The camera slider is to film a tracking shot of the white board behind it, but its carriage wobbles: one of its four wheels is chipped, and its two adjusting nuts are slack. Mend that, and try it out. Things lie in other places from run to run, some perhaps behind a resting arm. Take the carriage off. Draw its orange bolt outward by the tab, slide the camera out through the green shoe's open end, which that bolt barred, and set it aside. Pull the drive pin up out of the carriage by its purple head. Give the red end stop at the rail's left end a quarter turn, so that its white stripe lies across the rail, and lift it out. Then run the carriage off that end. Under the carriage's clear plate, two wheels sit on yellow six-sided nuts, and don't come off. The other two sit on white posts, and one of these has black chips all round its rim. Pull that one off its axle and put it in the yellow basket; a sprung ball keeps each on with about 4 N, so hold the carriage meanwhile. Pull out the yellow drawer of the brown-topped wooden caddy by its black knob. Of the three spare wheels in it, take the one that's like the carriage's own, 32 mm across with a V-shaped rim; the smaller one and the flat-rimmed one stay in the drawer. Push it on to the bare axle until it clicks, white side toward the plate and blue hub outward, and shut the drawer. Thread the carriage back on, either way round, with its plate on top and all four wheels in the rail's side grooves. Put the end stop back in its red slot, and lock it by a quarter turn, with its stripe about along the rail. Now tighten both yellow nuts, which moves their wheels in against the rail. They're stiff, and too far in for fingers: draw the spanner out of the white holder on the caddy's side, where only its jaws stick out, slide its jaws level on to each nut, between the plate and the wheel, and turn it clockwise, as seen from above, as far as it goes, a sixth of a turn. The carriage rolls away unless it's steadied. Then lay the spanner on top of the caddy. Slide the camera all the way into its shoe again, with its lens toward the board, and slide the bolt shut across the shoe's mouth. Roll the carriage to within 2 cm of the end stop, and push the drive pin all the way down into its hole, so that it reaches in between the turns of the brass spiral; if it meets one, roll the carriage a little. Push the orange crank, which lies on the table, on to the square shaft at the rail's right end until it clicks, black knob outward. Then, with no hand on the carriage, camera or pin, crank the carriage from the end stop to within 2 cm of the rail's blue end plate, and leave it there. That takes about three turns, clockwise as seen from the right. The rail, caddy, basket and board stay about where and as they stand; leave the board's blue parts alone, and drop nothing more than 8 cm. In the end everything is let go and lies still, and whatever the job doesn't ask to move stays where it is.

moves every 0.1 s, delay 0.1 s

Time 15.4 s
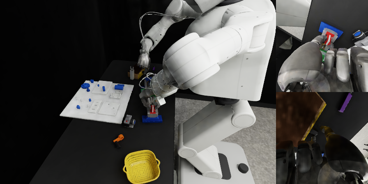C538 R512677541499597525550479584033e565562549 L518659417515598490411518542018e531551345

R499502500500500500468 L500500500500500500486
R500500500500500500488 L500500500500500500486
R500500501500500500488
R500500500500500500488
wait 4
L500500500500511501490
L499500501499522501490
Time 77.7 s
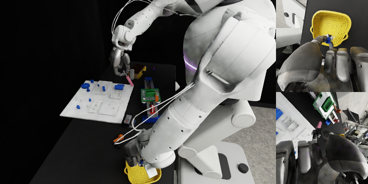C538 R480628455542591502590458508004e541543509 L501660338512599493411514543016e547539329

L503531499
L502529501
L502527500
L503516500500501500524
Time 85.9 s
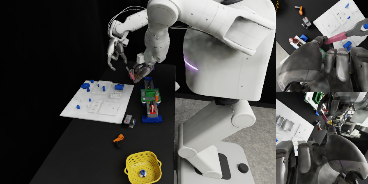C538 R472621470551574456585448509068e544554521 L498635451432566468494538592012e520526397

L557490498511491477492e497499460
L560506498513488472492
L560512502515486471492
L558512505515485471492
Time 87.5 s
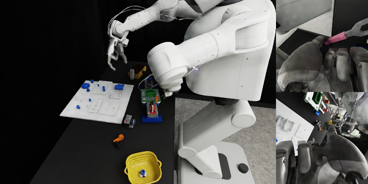C538 R472621470551574456585448509068e544554521 L555664459533594510452508588012e521567373

L495507494495503509492
L499502499
hold
hold
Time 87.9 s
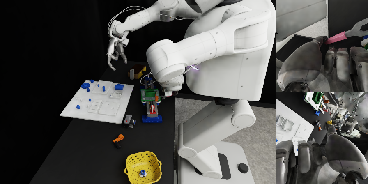C538 R472621470551574456585448509068e544554521 L554666457526596505454508589012e520566375

hold
L495500498500499500492
L490500496500498499492
L489500495
L490500495
L492500495
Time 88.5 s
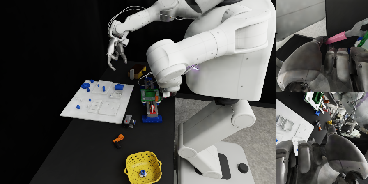C538 R472621470551574456585448509068e544554521 L551666456527596505453508588012e520565373

L492500495
L492500496
L492500497
L496500490
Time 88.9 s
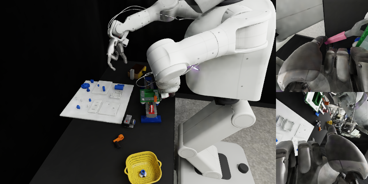C538 R472621470551574456585448509068e544554521 L549666454527596505453509588012e520564371

L497500481
L497500479
L498500480
L500500480
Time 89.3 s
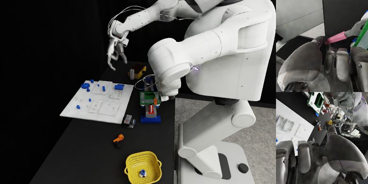C538 R472621470551574456585448509068e544554521 L548666447527596505453508588012e521562366

L500500480
L500500484
L500500488
L500499492
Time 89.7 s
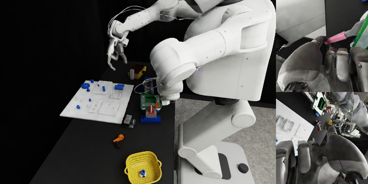C538 R472621470551574456585448509068e544554521 L548666439527596505453508588012e523560361

L500499494
L504500489500511500492
L507500484500521499492
L506499483501524500492
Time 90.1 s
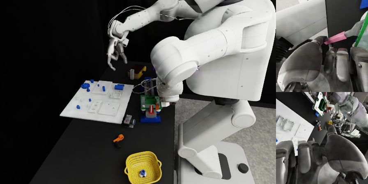C538 R472621470551574456585448509068e544554521 L550666434528596501467509594012e523557361

L505499481501526500492
L502499480500527500492
L500499480500526500492
L499500481500526500492
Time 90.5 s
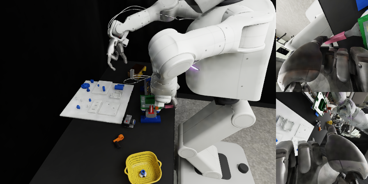C538 R472621470551574456585448509068e544554521 L551666426527596491502508600012e521554364

L497500481501527500492
L495499482501525500492
L495499484500522500492e493488527
L495500489500516500492e493488530
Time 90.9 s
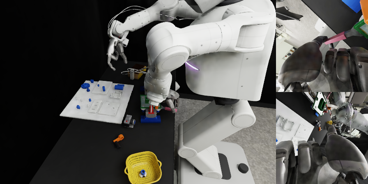C538 R472621470551574456585448509068e544554521 L550666417521596482543508590012e518551371

L495499494500512500492
L496499494500510500492
L496500493500510500492e497492523
L496500493500510500492e497490529
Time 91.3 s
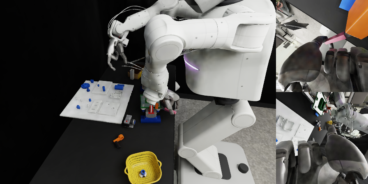C538 R472621470551574456585448509068e544554521 L548666413518596478557508582012e517548379

L496499496501510500492
L498500497501506500492
Le500498507
L504500503500494500492e500496508
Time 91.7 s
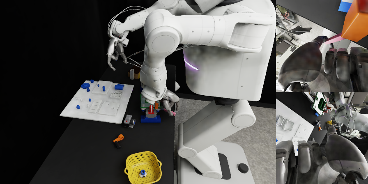C538 R472621470551574456585448509068e544554521 L547666412516596478564507576012e516546385

L507499508500488500492
L512500499499493500492
L516500491
L519500493500496500492e500497504
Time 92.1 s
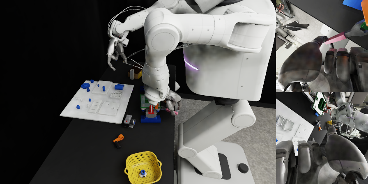C538 R472621470551574456585448509068e544554521 L551666412518596479557508582012e516545386

L520500496500493500492e500498503
L514499516500488500492
L507500534500482500492
L505500540500479500492
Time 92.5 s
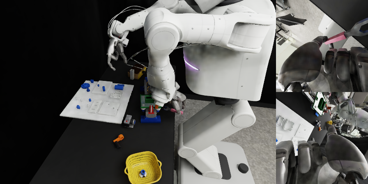C538 R472621470551574456585448509068e544554521 L558665416521596482543508590012e516545387

L506500540500479500492
L502500538500479500492
L498501536500478500492
L495501535500477500492
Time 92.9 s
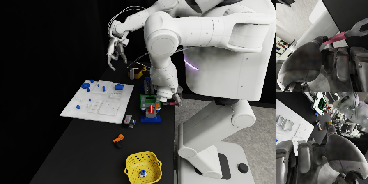C538 R472621470551574456585448509068e544554521 L558666435526596491507508599012e516549387

L495500534500476500492
L495500534499477500492
L495501534499477500492
L495501531500479500492
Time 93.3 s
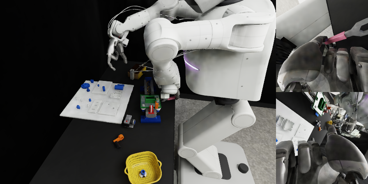C538 R472621470551574456585448509068e544554521 L556666449527596499476508597012e517553387

L497500527500482500492
L499500514500491500492
L501500503
hold
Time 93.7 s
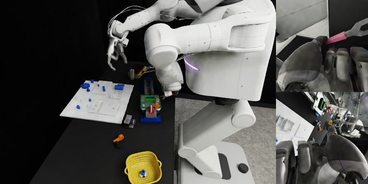C538 R472621470551574456585448509068e544554521 L555666458527596504457508590012e517558388

hold
L494501500501499500492
L488501500502498501492
L487501499
L489501497501499500492
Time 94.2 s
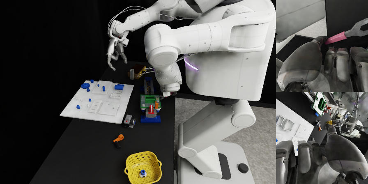C538 R472621470551574456585448509068e544554521 L551666457526596506456506589012e517557386

L490500496
L491499495
L492500496
L494500497
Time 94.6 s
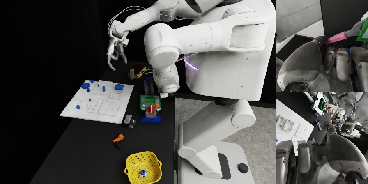C538 R472621470551574456585448509068e544554521 L547666456526596507455506589012e517557385

L497500499
hold
hold
hold
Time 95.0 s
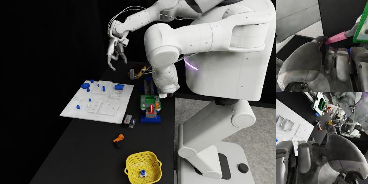C538 R472621470551574456585448509068e544554521 L547666455526596507455506589012e517556384

L500499497
L500499494
L500500493500502500492
L501500493500504500492
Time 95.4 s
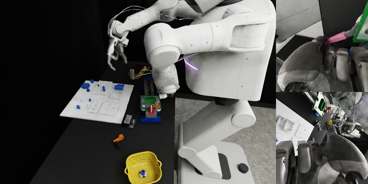C538 R472621470551574456585448509068e544554521 L547666453527596507456506590012e517555383

L503500489500513500492
L506500484500522500492
L504500481500525501492
L503499481500526501492
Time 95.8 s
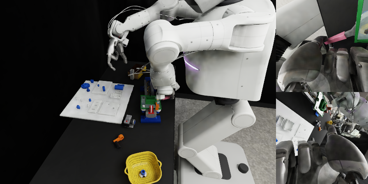C538 R472621470551574456585448509068e544554521 L549666448528596500478506597012e517553384

L501499481500526501492
L500500480500526500492
L498500480500526500492
L496500481500526500492
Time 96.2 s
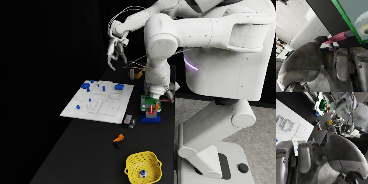C538 R472621470551574456585448509068e544554521 L549666438524596489523506597012e516550389

L495500483500523500492
L494500485500520500492
L495500489500516500492
L496500493500511500492
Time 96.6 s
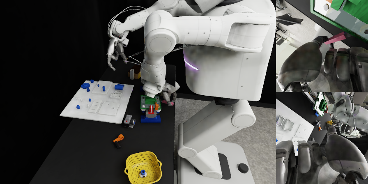C538 R472621470551574456585448509068e544554521 L547666432521596482549506587012e516548393

L496500494500510500492
L496500493500510500492e501496514
L497500494500510500492e502495515
L496500494500510501492
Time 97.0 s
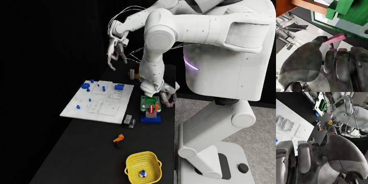C538 R472621470551574456585448509068e544554521 L546666429518596479561506579012e517548397

L498500496500505500492
hold
L503500505500495500492
L505500510500490500492
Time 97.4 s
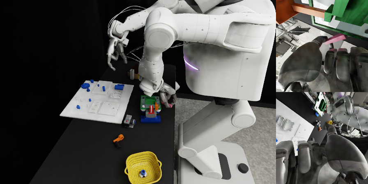C538 R472621470551574456585448509068e544554521 L545666429516596479565506576012e517547399

L510500502500493500492
L515500494
L517500492500497500492
L518500492500495500492
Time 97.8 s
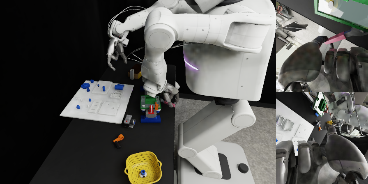C538 R472621470551574456585448509068e544554521 L552666428519596480558505581012e517547396

L514500499500487501492
L511500506500478501492
L510501508500473500492
L508501509500471500492
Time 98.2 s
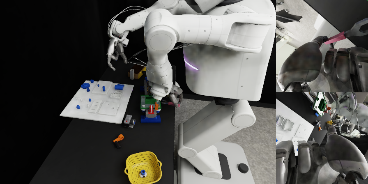C538 R472621470551574456585448509068e544554521 L557666429522596485537505593012e516547391

L501500510499470500492
L495500511499470500492
L491500512500470500492
L490500512500470500492
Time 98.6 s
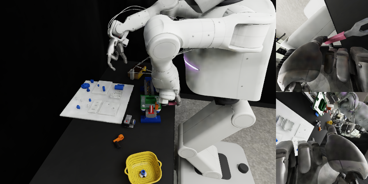C538 R472621470551574456585448509068e544554521 L557666434527596496492506600012e516550382

L492501509500476500492
L494501507500481500492
L496500504500489500492
hold
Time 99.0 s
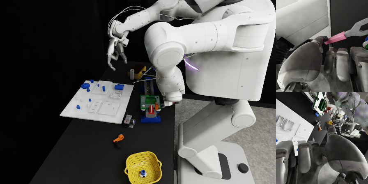C538 R472621470551574456585448509068e544554521 L553666438526596505460506592012e517553376

hold
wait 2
L495500500500497500492
L490500500500494501492
L490500498500497501492
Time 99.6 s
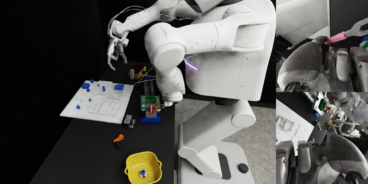C538 R472621470551574456585448509068e544554521 L552666438526596506456506590012e518553375

L492500497
L493500496
L493500496
L494500497
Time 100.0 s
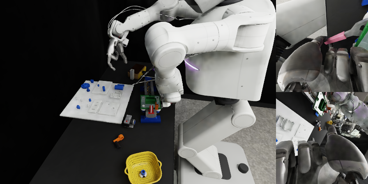C538 R472621470551574456585448509068e544554521 L548666437525596507455505589012e518552373

L495500497
L497500498
hold
hold
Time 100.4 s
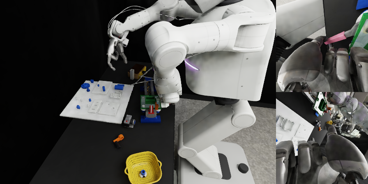C538 R472621470551574456585448509068e544554521 L547666436525596507455505589012e518551372

hold
L501500497500502500492
L502500494500504500492
L504500488500514500492
L507499484500523500492
L506499482500525500492
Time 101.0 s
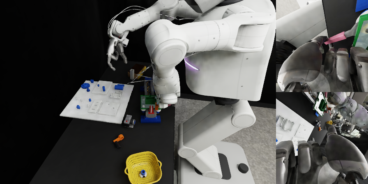C538 R472621470551574456585448509068e544554521 L548666432526596503469505595012e518550373

L505500481500526500492
L502500481500526500492
L500500480500526500492
L499500480500526500492
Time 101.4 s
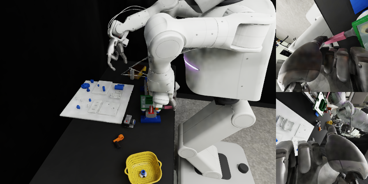C538 R472621470551574456585448509068e544554521 L550666424526596493508505600012e517546378

L497500481500526500492
L495500483500524500492
L495500485500521500492
L496500490500516500492
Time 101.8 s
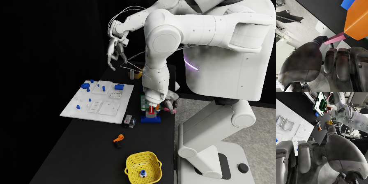C538 R472621470551574456585448509068e544554521 L548666415520596483547505588012e516545384

L496499493500511500492
L497499494500510500492
L497500494500510500492e500497517
L497500494500510500492e500497519
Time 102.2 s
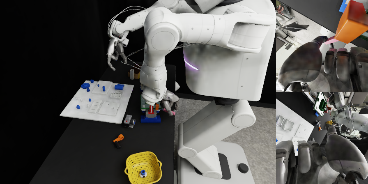C538 R472621470551574456585448509068e544554521 L546666412518596481559505581012e516544387

L497500494500511500492
L498500496500506500492
hold
L504500502500495500492
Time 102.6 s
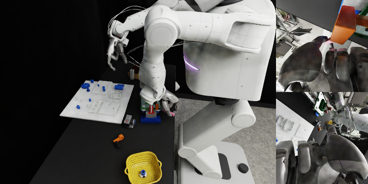C538 R472621470551574456585448509068e544554521 L545666411516597479567505574012e516543392

L508500505500489500492
L514500497499493500492
L517501490
L518500492500496500492
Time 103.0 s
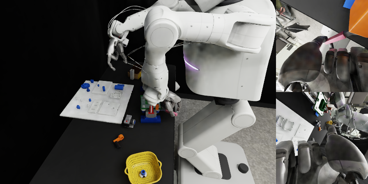C538 R472621470551574456585448509068e544554521 L551666410518596480560506580012e516543389

L518500495500493500492
L510501498500496500492
L502501500
hold
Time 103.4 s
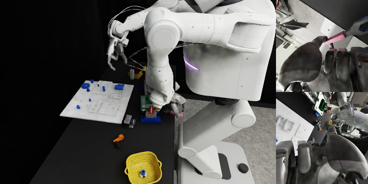C538 R472621470551574456585448509068e544555522 L556666408519596481555505584012e516543386

hold
R502498502490502499500 L499488500
R504497505480504497500 L499477501501498500492
R506496506473507497492 L493468513503485496492
R509493503469510497492 L487461525505472492492
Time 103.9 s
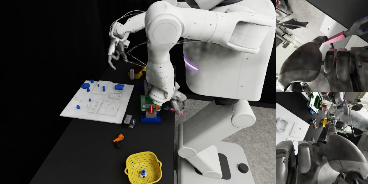C538 R473619471549558435584449518066e547560527 L555657411524596485546502589012e517537383

R510491502469513497489 L485463540506468489492
R510490500470515497492 L486466552507467488492
R511491499471518497490 L485467555507468487492e505501474
R511491498472520498493 L482468555506469486492e504506474
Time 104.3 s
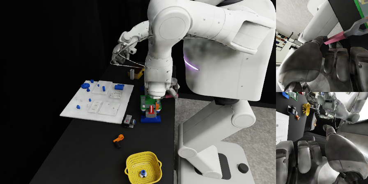C538 R477615471535523409586455522051e555569538 L549643429540591508502490600012e519532375

R510491497476521497500 L475468550506470485492
R510491495478522497500e532527519 L469468547507471485492
R507494495484518498500e526526511 L462467540507471484492
R504499495489514497500 L457466533508471482492
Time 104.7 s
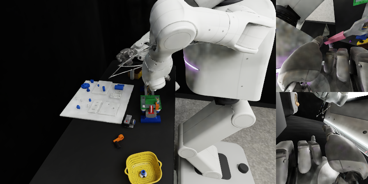C538 R481611469505488401590458509046e567578547 L537628451550578538455486588012e521534366

R501499496494507499500 L451466524509472482492
L446467516508473481492
L443469507509474480492e511518474
L442471500510474481492e511519475
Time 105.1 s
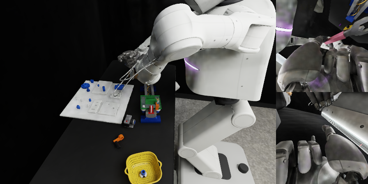C538 R482610468496480402590457504046e571582548 L514613461546557568419495559012e523539357

Re505508500 L440476493511473479492
Re506509500 L440477490512474478492
R501502501 L448484493513475478492
L455489499514475478492
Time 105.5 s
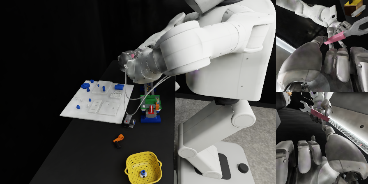C538 R482610467496480402590457505046e572583547 L488602459528530591404517524012e527546350

L473498508512481482492e500525503
L490505517509486487492e498527508
L498506511504493493492
Re504506500 L501502503
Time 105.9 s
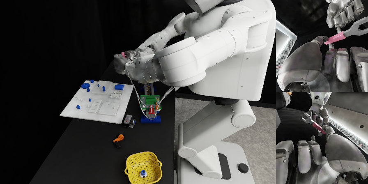C538 R482610468496480402590458504046e572584547 L478601463507510599408538502012e527555351

Re504505500 L500500500
hold
hold
hold
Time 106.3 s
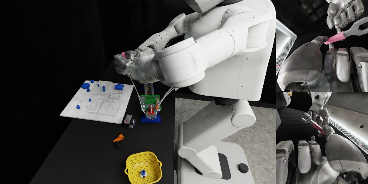C538 R482610468496481402590457504046e573585547 L478601463507510599408538502012e527555351

hold
hold
hold
hold
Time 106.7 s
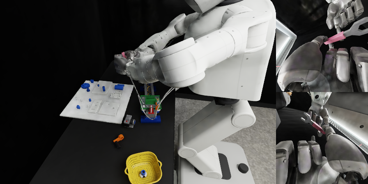C538 R482610468496480402590458504046e572585547 L478601463507510599408538503012e527555351

R499498491501500500491
R499495482501500500491
R499494480501500500490
R499495481501500500493
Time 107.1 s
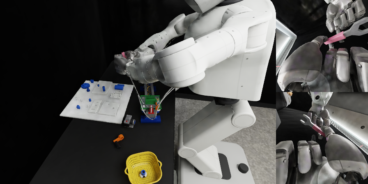C538 R481609462496482402590457504032e571585546 L478601463507510599408538503012e527555351

R499497490500500500470
R499499498500500500473
R499500500500500500491
R499500500500500500491
